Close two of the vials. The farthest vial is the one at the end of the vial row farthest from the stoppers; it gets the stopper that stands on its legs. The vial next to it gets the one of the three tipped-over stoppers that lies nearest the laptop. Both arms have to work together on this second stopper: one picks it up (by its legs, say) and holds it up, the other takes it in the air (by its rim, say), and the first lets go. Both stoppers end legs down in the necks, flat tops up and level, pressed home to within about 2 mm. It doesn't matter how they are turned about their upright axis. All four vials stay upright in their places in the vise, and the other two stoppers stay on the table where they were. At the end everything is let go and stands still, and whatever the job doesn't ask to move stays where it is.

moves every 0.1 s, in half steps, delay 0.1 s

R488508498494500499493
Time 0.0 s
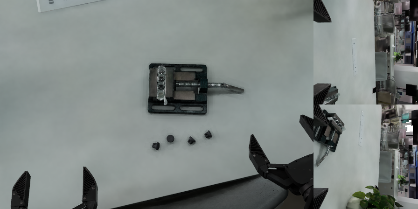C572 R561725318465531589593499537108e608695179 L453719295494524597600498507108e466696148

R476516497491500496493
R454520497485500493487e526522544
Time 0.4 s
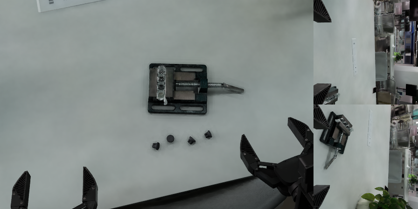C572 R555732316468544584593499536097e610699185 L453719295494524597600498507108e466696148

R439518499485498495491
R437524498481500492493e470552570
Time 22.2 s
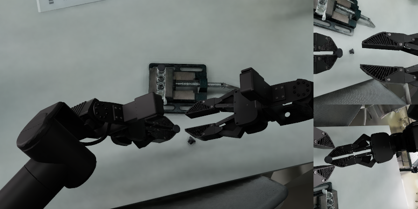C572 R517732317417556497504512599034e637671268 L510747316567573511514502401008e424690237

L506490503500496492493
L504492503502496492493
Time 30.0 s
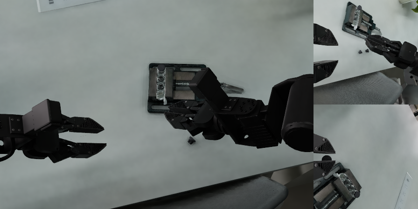C572 R508746327438573530556514582015e620686273 L470728307572567515520501402031e405677215

R493510525494530489490e449540500 L481492492
R482512519492532490490 L482494497
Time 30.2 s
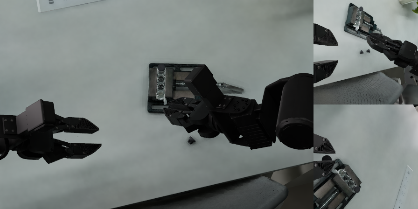C572 R508747330446576536566512574015e615690274 L469728306573567514519500402031e405676214

R483510523494532491490 L494498499
R484512521494532489490
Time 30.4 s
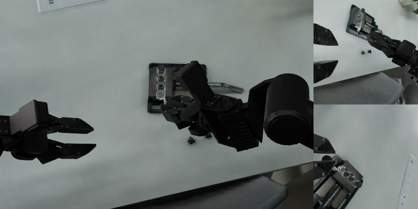C572 R507749333454579541575510565015e608693274 L468728306572567514519500402031e404675213

R483514523492534488490
R481510523492532490490
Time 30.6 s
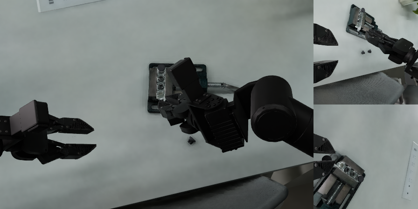C572 R507750335461581543581508558015e603696274 L468728306573567514519500402031e404675213

R486506522496528491490
R489504516497520493490
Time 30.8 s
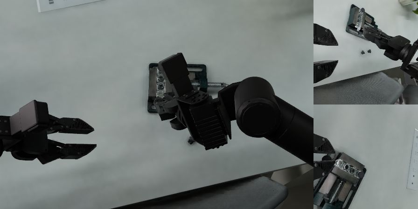C572 R506752338472584546589505546015e595698275 L468728306573567514519500402031e404675213

R490506510497516495490
R491504513497516495490
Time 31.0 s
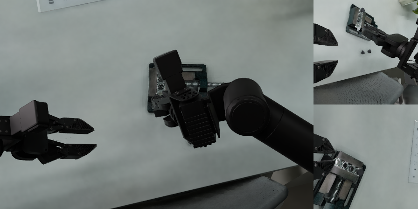C572 R505752339475585547591504542015e592699275 L468728306573567514519500402031e404675213

R490504510495516495490
R492502511497514495490
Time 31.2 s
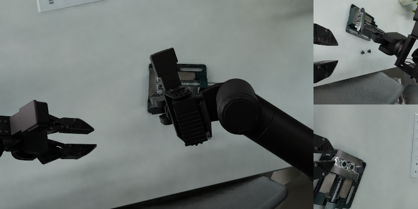C572 R505753340480586547593502536015e589699275 L468728306573567514519500402031e404675213

R492502511498512498490
R494502511498512498490
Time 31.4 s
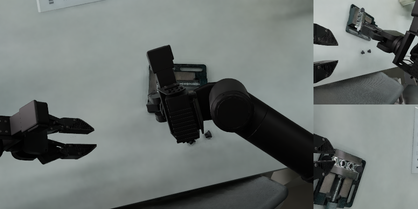C572 R504753341484587547595501532015e586699275 L468728306573567514519500402031e404675213

R497500507498508498490
R497498504e498492510
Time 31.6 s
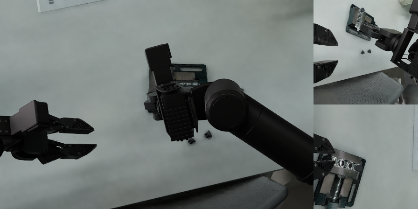C572 R504754341486587547596500528015e584699276 L468728306573567514519500402031e404675213

Re504492509
hold
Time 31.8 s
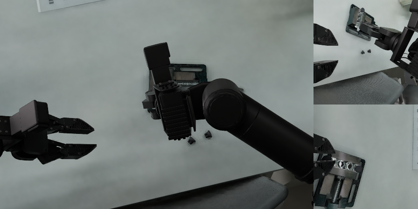C572 R503754342487588547596500527015e583699276 L468728306573567514519500402031e404675213

hold
hold
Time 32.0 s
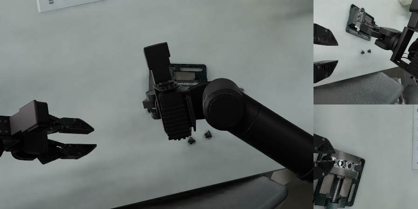C572 R503754342487587547596500527015e583698277 L468728306573567514519500402031e404675213

R500500508
R501500516
R504502533
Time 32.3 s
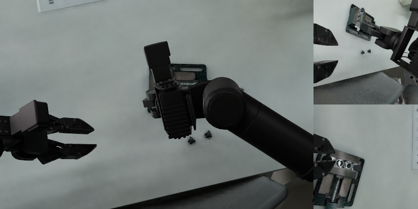C572 R503754343487588546596500527015e583698277 L468728306573567514519500402031e404675213

R502502543
R502500533
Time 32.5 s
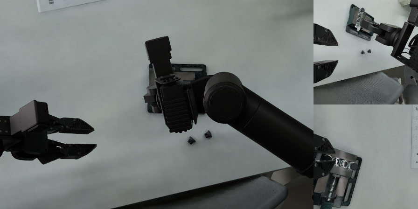C572 R504754346487588546596500527015e583696278 L468728306573567514519500402031e404675213

R499500524e500478520
R500504522e500478520
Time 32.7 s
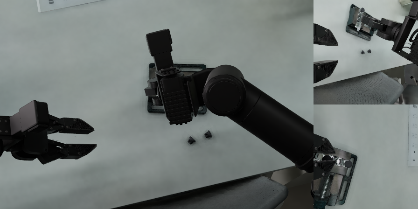C572 R504754349486588546596501527015e582695280 L468728306573567514519500402031e404675213

R505502527
R502502521
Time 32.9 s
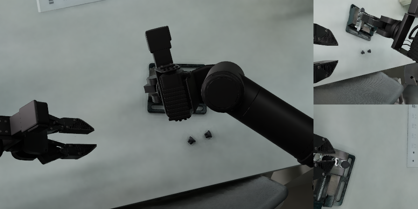C572 R504755351486588546596501527015e582693282 L468728306573567514519500402031e404675213

R502500513
R496502509
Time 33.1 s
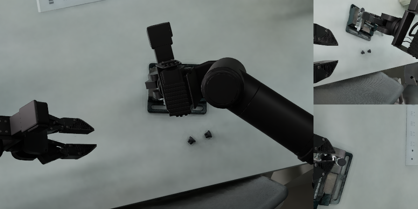C572 R504755353487588546596500527015e582692283 L468728306573567514519500402031e404675213

R496506511
R496508511
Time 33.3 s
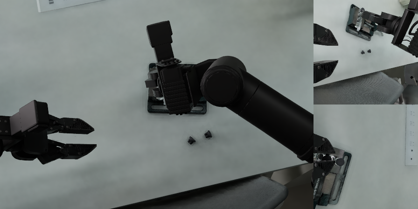C572 R504755354487588546596500527015e581691283 L468728306573567514519500402031e404675213

R498504508e502488511
R497502504e504488511
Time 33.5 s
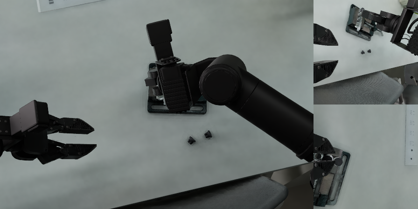C572 R503756355486588546596501527015e581690284 L468728306573567514519500402031e404675213

R501504506
R501504504
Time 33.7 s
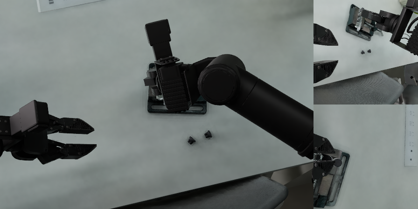C572 R504756356487587547596500527015e581689285 L468728306573567514519500402031e404675213

hold
hold
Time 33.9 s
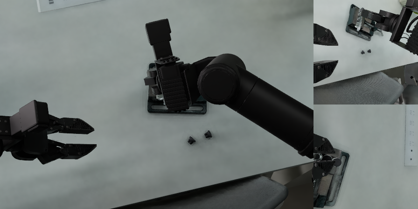C572 R504757356487588546596500527015e581689285 L468728306573567514519500402031e404675213

hold
R498504500
R498508500
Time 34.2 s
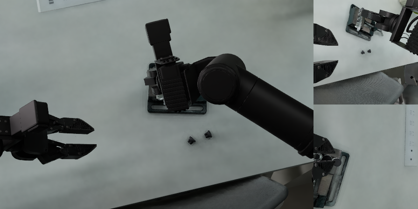C572 R504757356487588547596500527015e581689285 L468728306573567514519500402031e404675213

R500512500
R500512500
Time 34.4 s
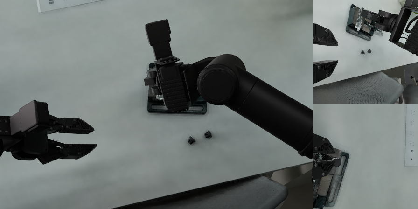C572 R504758356487587547596500527015e581689285 L468728306573567514519500402031e404675213

R500510500
R500510500
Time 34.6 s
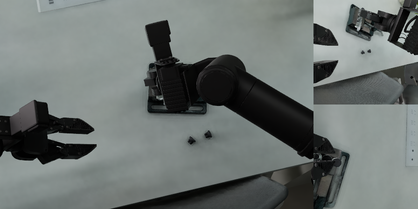C572 R504759356487588547596500527015e580689285 L468728306573567514519500402031e404675213

R500508500
R500500500
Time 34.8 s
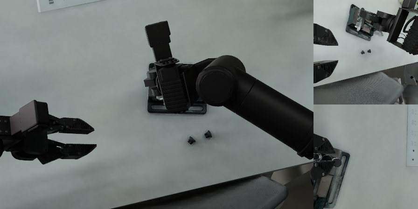C572 R504759356487588546596500527015e580690285 L468728306573567514519500402031e404675213

R500500500
hold
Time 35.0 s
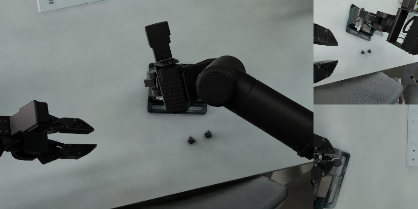C572 R504759356487588546596500527015e580690285 L468728306573567514519500402031e404675213

hold
R500500500500500500517
R500500500500500500517
R500500500500500500513
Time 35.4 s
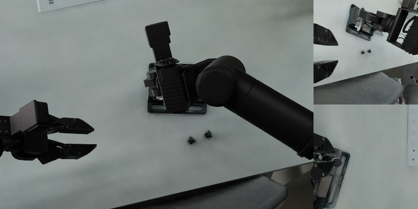C572 R504759356487587547596500527021e580690285 L468728306573567514519500402031e404675213

R500500500500500500505
R500500500
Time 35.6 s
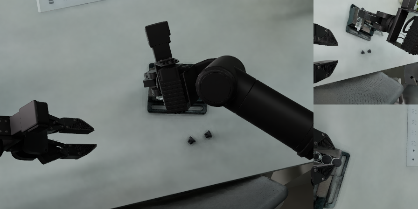C572 R504759356487587547596500527030e580690285 L468728306573567514519500402031e404675213

R498500498
R500500498
R500500500
R500494500
R500488500
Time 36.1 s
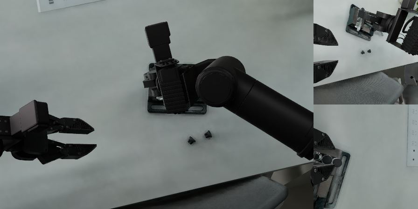C572 R504759356487587547596500527030e580690285 L468728306573567514519500402031e404675213

R501474496500500500506
R501464494500500500506
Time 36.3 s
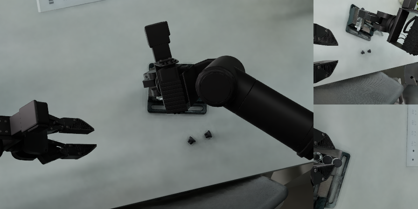C572 R504758356487588546596500527030e580690285 L468728306573567514519500402031e404675213

R506462481500500502514
R510464467500500502512
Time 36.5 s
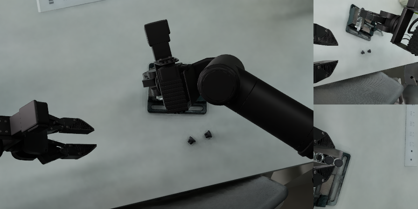C572 R504754354487588547596500527036e582690285 L468728306573567514519500402031e404675213

R513476462500498500513
R510486467500498500508
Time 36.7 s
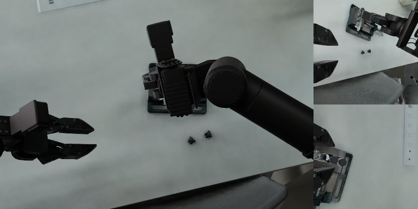C572 R505750350487587547596500527046e585691284 L468728306573567514519500402031e404675213

R509492475
R508494481e518496501
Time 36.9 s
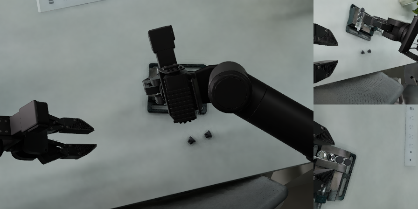C572 R506749347486587547596500528050e587691283 L468728306573567514519500402031e404675213

R507494483e518494503
R506494489
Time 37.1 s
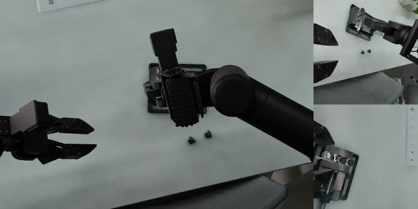C572 R506749346486588546596501527050e588692283 L468728306573567514519500402031e404675213

R502494490
R504496489
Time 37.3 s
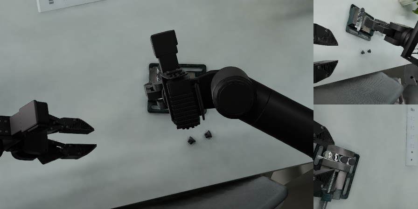C572 R506748345486587547596500528050e589691283 L468728306573567514519500402031e404675213

R507496485
R506498489
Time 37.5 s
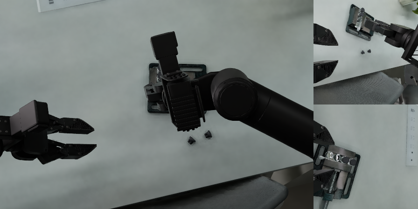C572 R507747344486587547596500528050e590692282 L468728306573567514519500402031e404675213

R503500494
Re507492507
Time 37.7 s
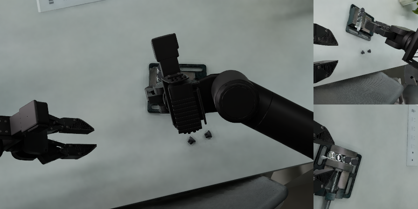C572 R507747343486587547596500528050e590692282 L468728306573567514519500402031e404675213

Re505492507
hold
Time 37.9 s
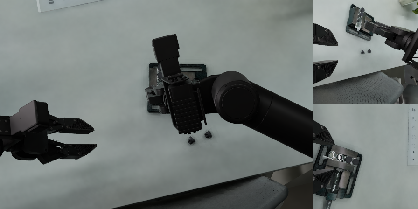C572 R507747343487588546596500527050e591691282 L468728306573567514519500402031e404675213

hold
hold
